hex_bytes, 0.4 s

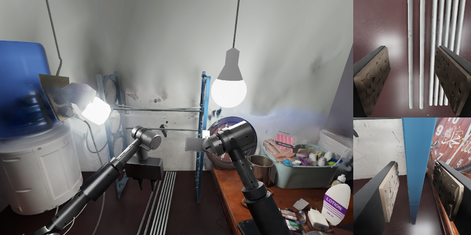R 113 356 613, 6 50 86, 100 2 -8, 34. L -127 556 593, 2 98 17, 99 0 -13, 42. Base. Camera 673, 0 35 94, 100 -1 0

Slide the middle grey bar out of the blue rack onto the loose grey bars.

7FB8186E17F57F780B33C800800800800800800738800800800
